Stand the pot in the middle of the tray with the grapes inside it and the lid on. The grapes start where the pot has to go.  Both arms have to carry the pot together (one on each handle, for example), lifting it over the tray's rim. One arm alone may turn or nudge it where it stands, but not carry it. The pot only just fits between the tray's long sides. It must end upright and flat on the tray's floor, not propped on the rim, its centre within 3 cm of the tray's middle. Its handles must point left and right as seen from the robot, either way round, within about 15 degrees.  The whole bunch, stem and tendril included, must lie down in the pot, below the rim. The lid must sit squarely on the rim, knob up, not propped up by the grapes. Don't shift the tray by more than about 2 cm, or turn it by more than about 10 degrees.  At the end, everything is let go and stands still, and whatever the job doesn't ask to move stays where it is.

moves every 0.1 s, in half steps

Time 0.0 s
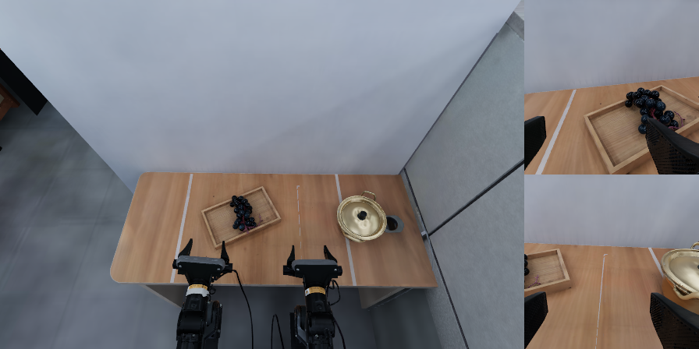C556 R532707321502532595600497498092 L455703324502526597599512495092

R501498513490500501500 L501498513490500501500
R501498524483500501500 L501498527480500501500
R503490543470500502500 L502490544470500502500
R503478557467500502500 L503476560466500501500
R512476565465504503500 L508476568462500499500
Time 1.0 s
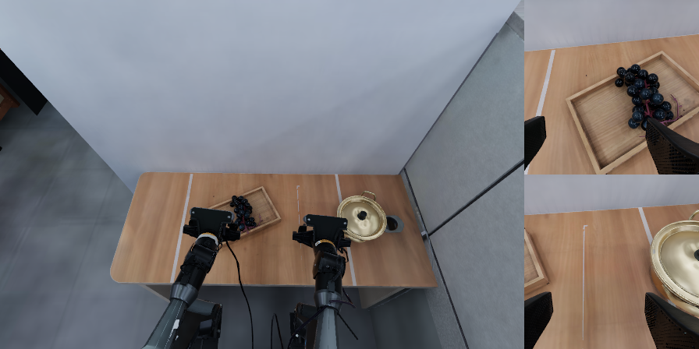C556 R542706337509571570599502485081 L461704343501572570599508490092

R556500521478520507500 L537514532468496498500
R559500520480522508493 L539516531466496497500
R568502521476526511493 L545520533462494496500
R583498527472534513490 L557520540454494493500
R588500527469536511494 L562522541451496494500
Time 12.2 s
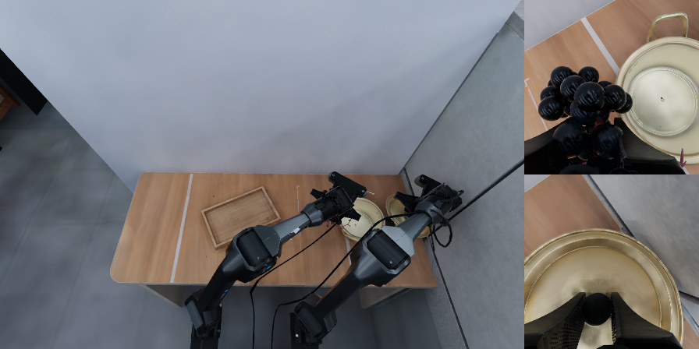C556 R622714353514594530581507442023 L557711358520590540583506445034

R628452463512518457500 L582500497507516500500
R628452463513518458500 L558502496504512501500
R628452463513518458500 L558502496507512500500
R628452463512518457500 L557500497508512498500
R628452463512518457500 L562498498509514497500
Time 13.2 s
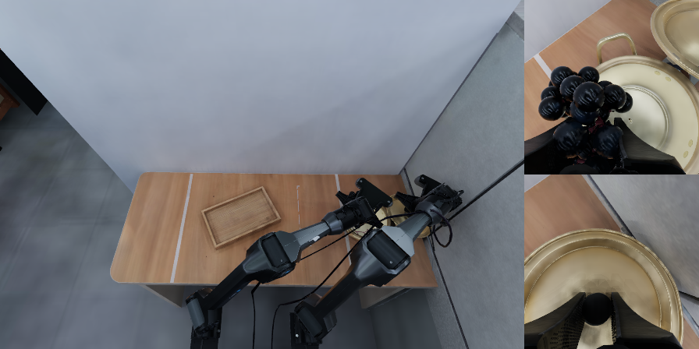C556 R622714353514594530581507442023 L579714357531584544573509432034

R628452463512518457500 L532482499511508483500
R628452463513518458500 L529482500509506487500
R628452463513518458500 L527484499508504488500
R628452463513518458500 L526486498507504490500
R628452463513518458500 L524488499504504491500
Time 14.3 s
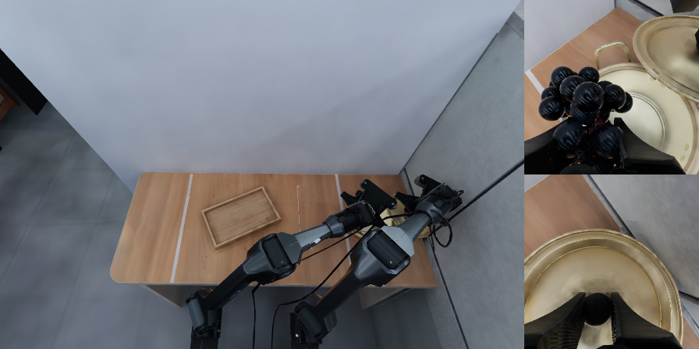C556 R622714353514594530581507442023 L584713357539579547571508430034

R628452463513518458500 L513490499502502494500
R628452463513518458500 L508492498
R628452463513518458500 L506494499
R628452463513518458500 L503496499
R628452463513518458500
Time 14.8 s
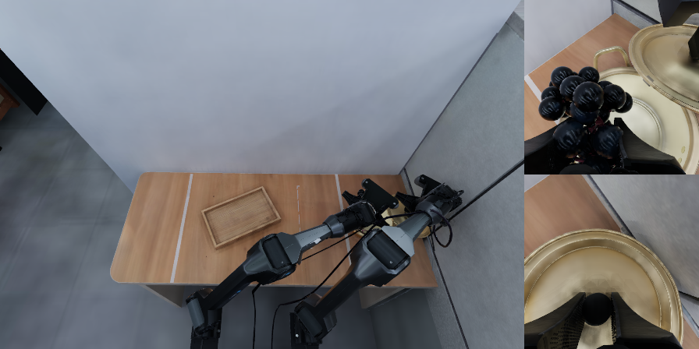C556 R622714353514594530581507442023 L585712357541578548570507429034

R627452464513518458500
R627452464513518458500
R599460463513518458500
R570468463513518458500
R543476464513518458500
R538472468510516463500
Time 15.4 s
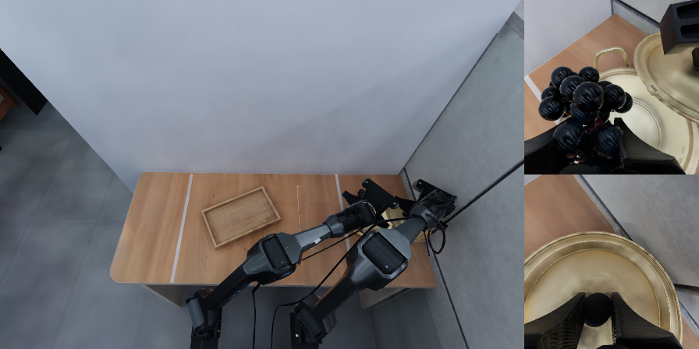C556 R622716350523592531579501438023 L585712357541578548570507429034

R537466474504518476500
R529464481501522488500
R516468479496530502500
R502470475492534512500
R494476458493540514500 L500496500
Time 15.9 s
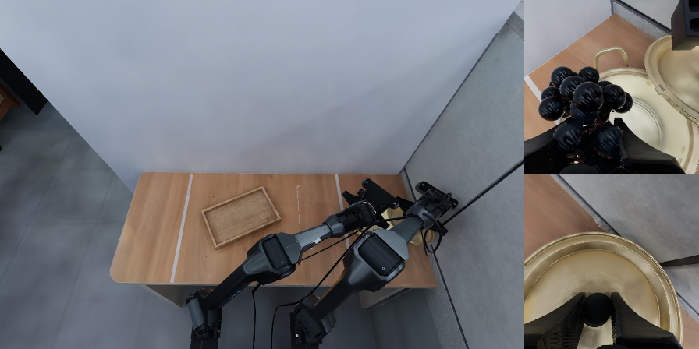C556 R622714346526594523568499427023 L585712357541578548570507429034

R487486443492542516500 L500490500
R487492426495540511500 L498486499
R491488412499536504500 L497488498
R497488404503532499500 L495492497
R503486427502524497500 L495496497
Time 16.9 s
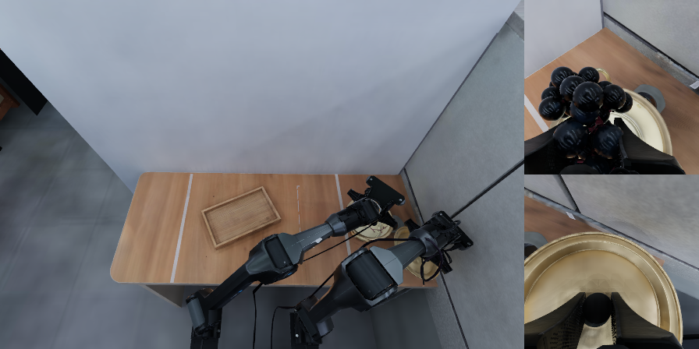C556 R619712319529595512540499408023 L590707356547576545570500429034

R504484469503506492500 L499510497493500503500
R504484476503504492500 L501510496493500503500
R503486481503504495500 L501512496494500501500
R503486481503504495500 L502512497493500500500
R503486481503502495500 L504514498493500500500
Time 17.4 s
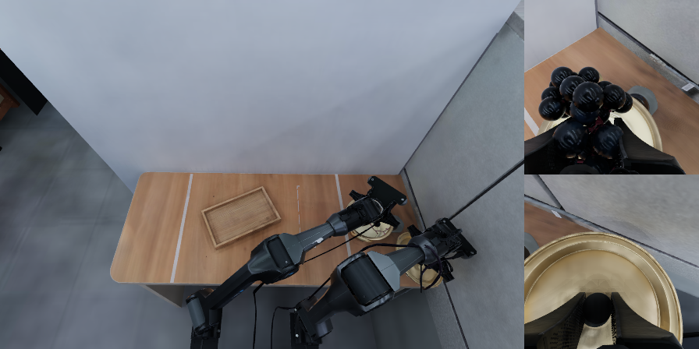C556 R619712314531594512536499407023 L592707355549576543570495429034

R502486482504502493500 L507512497493500500500
R502486482504502493500 L504510498494500501500
R502486489503502495500 L497510501
R503486495 L493510500
R503488499 L490512501497500505500
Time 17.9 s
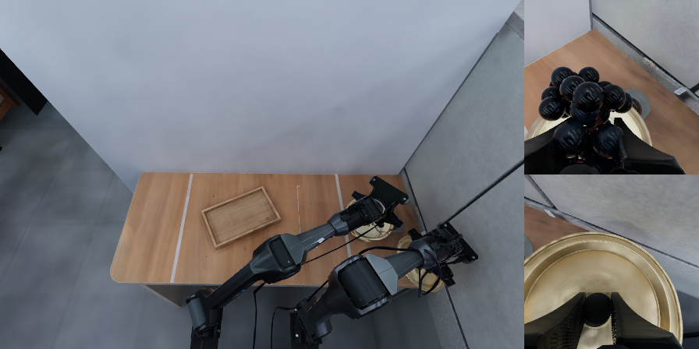C556 R619711311533594512535499407023 L595707355551575541570491429034

R503488499 L489512502498500506500
R504488501 L489512502498500506500
R504488501 L489512502498500506500
R502490501 L489512502498500506500
R503492502 L492510502
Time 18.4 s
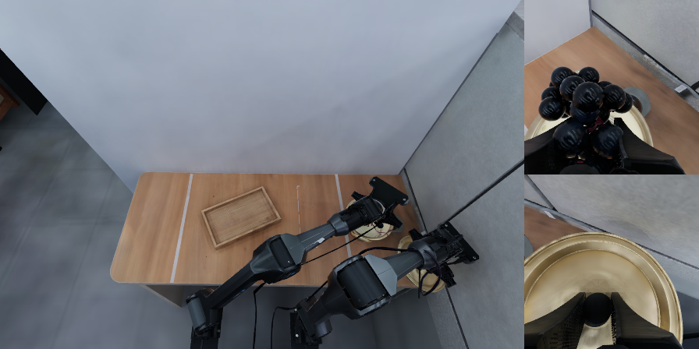C556 R619710311534593512535499407023 L594708354550576540569492428034

R502494504 L494508501
R502498501
R502498501
hold
L497514505504498505500
L493526510509496508500
L491550513513492513500
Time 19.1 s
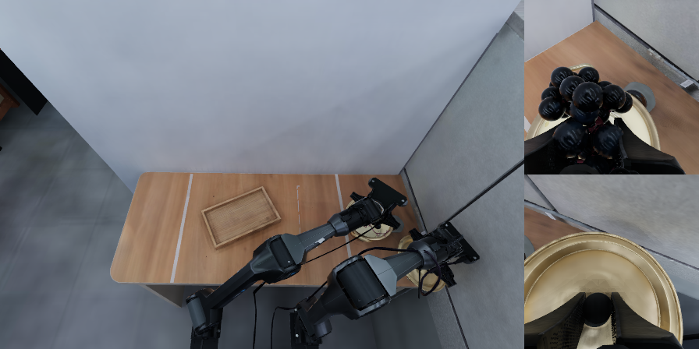C556 R619710311534593512535499406023 L592711355547578541570496429034

L488568521516490516500
L498572513511494512500
L505570503502498508500
L508540498
L508534491492502502500
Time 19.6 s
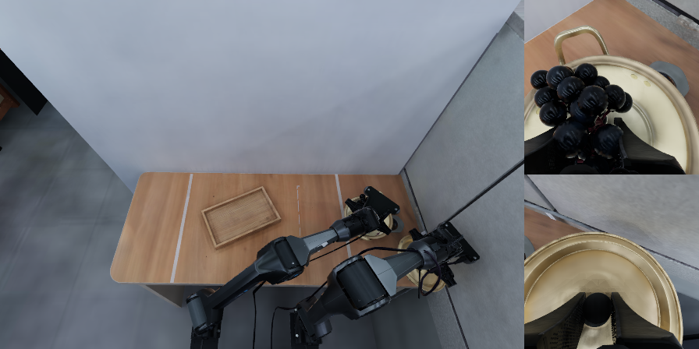C556 R619710311534593512535499406023 L590725357538581545572505431034

L507532486486502500500
L506528487486504500500
L503528488484502502500
L501526496488502504500
L496528499488500504500
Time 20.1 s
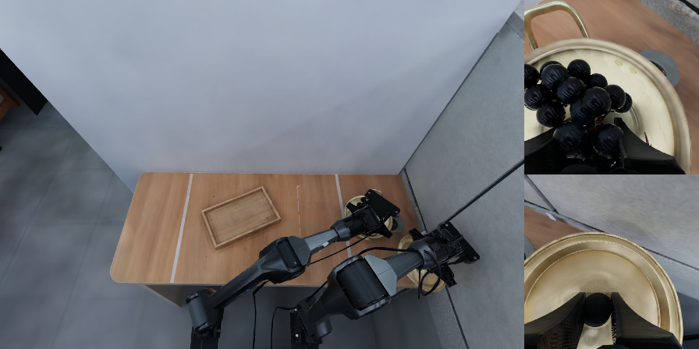C556 R619710311534593512535499406023 L592729353539584537571499429034

L494530498489500505500
L494530498492500504500
L494530501492500504500
L496528502492498504500
L496524502494498506500
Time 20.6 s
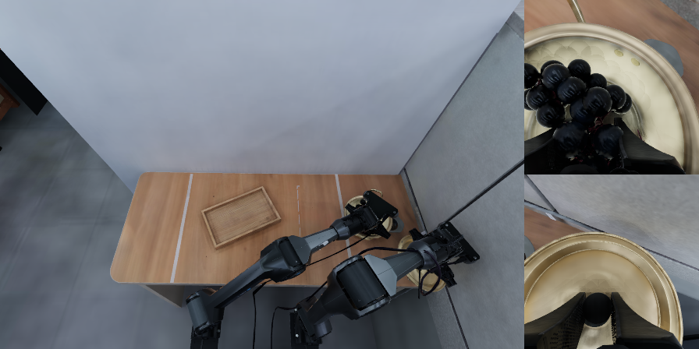C556 R619710311534593512535499406023 L592733353538586533570496429034

L494520501495498504500
L493516500
L492514502
L492516502
L493514503
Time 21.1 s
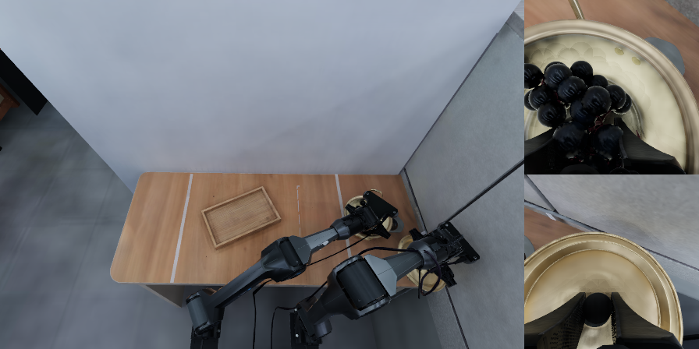C556 R619710311534593512535499406023 L592734353538587532570496429034

L494512501
L494512501
L494510501
L494510501
L496510502
L497508501
L497508501
L497508501
L497506501
L497506501
L497506501
L498506499
L498504499
L498504499
hold
L500502500500500500525
L500504500500500500525
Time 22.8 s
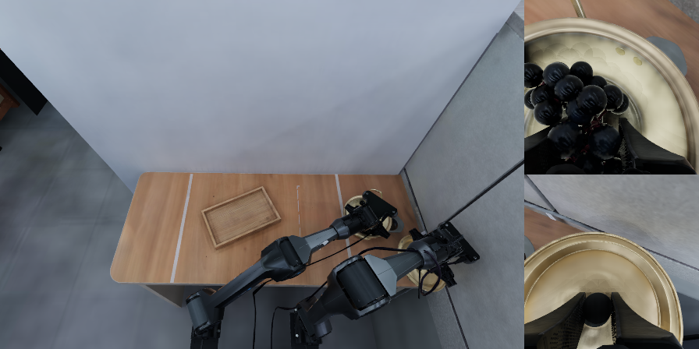C556 R619710311534593512535499406023 L592734354538587532571495429049

L500502500500500500516
L502502494
L503502492
L503502492
L503502492
L497490491502502501510
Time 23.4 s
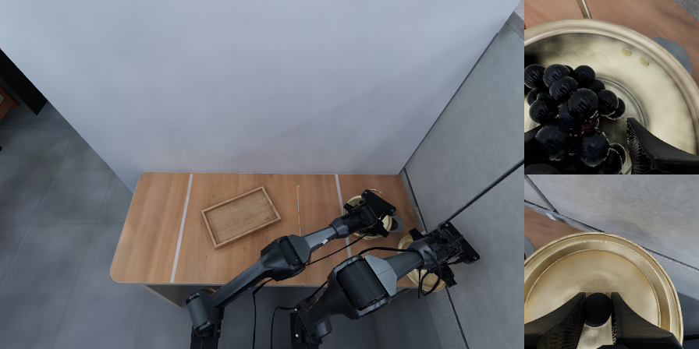C556 R619710311534593512535499406023 L591734354537587532571495430059

L489476488502502501510
L479448484502502501513
L476422482500502500509
L481390482502504497505
L486360486504504493500
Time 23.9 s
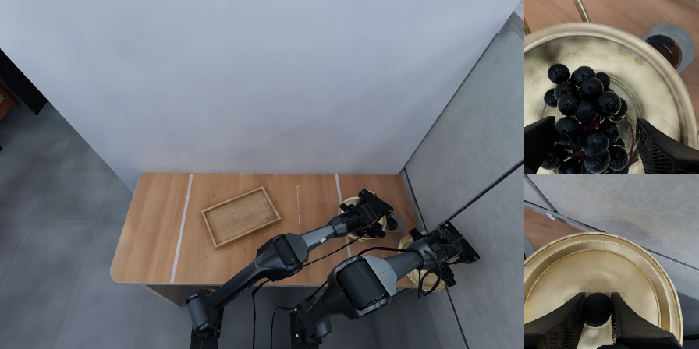C556 R619710311534593512535499406023 L585729352531590529572498430073

L481348497503502488496
L474346507501500481500
L455378518497498476488
L439410527495498475488
L433438528493498474493
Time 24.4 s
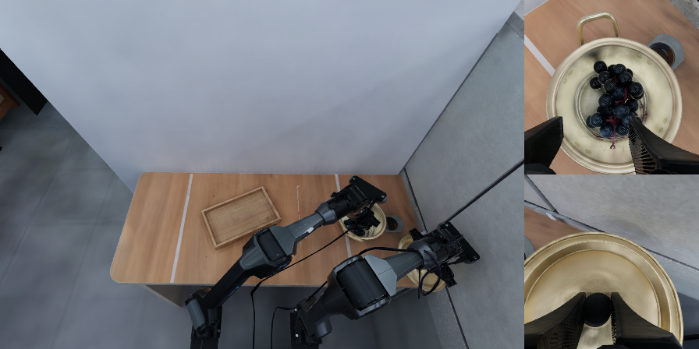C556 R619710311534593512535499406023 L575714353533591525573492432060

L438448531494498472488
L441446531496498471488
L440442532496498471493
L466442526502500475500
L472442524504498476488
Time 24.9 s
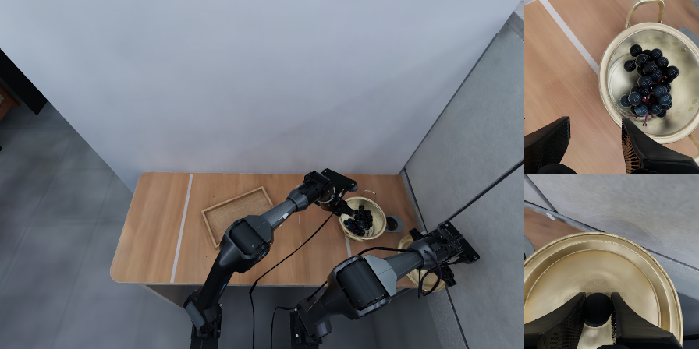C556 R619710311534593512535499406023 L557715358540591515574478436045

L473444526504498476494
L474446521503500478494
L476446522504498479500
L480448523508498481500
L489448519509498482500
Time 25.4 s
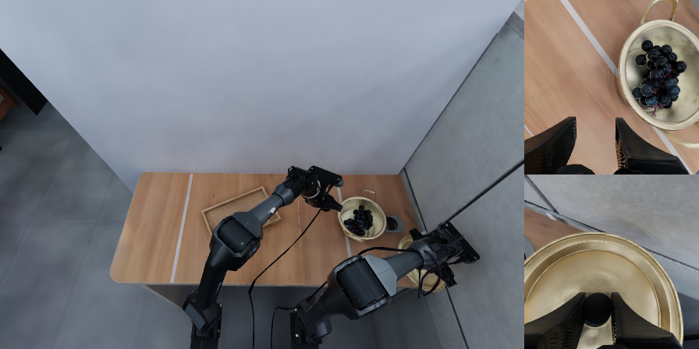C556 R619710311534593512535499406023 L550714360545589509573470439037

L495448518511498483495
L498448518511498483495
L498448518510498485500
L498448518510498485500
L498450518510498485500
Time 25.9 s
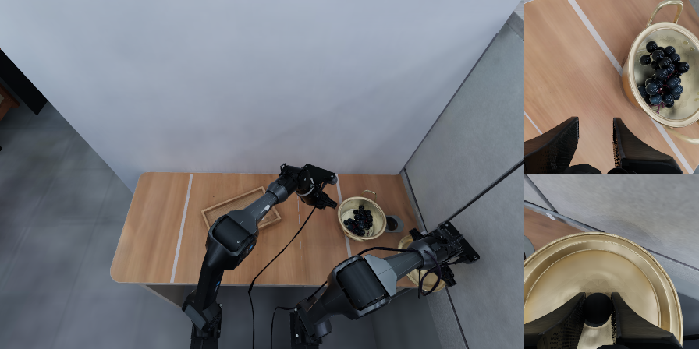C556 R619710311534593512535499406023 L546714362547588508573467440032

L500452514512500486500
L505452511511500488500
L511452509512500489500
L511450509512498489500
L511450509512498489500
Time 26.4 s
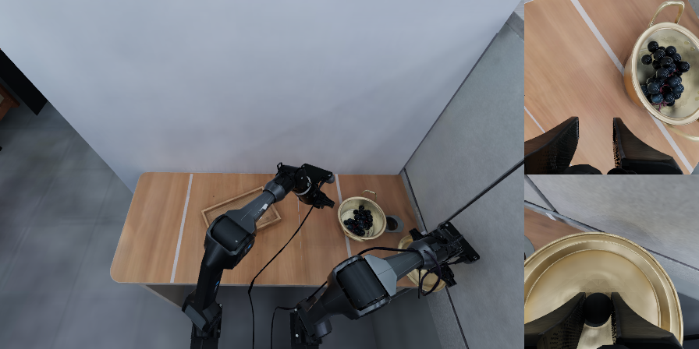C556 R619710311534593512535499406023 L545714362548587508572465440032

L511452509512498489500
L511458509511498491500
L509474508509500494500
L507486504
L505494503
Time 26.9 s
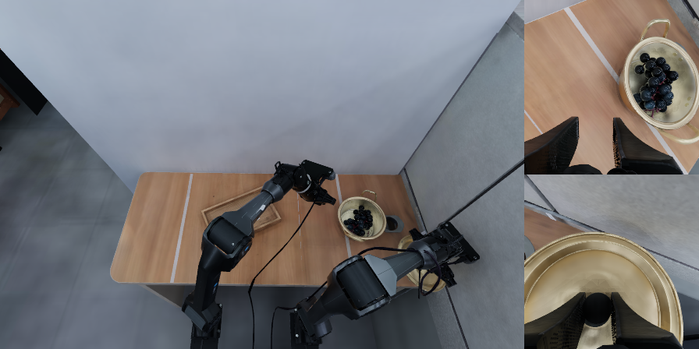C556 R619710311534593512535499406023 L546709363552585512571465439032

L503494502
L502496501
hold
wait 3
R490500515501494498500
R479500527502490494500
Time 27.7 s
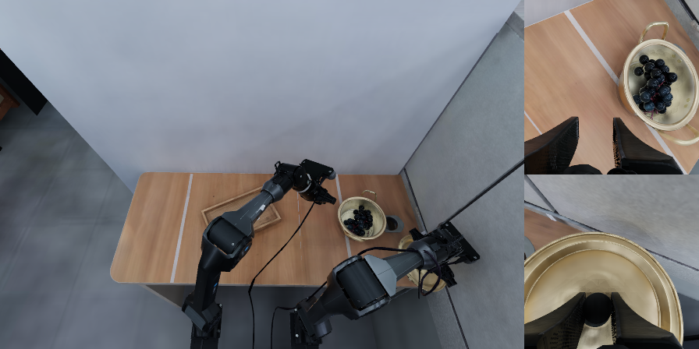C556 R619709312535593513536500407023 L546708364552585513571465439032

R463500548501480491500
R449506562502474489500
R446508563501474491500
R446508563502472489500
R445506564501472488500
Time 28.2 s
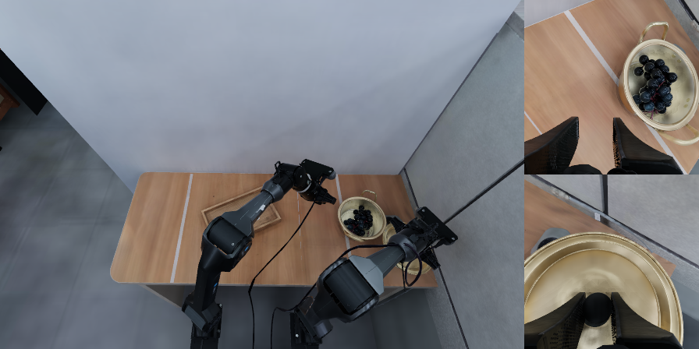C556 R610709324539589523551499414023 L546708364552585513571466439032

R446506563501472488500
R445508564502472487500
R445508564502472487500
R446508563502472487500
R447506565502472487500
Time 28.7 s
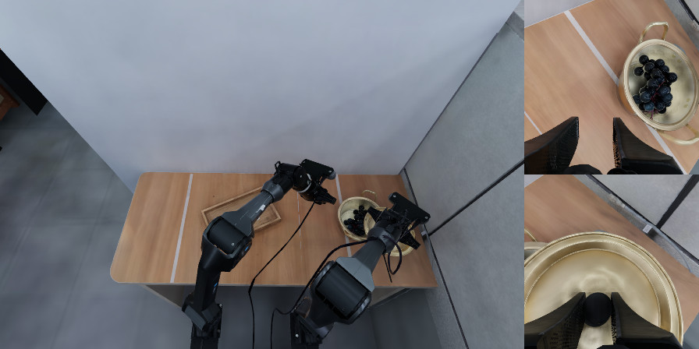C556 R599709338541585533568496427023 L546708364552585513571466439032

R446506567502472487500
R446506563501472488500
R446514563502472487500
R448520559501474488500
R455524554501478488500
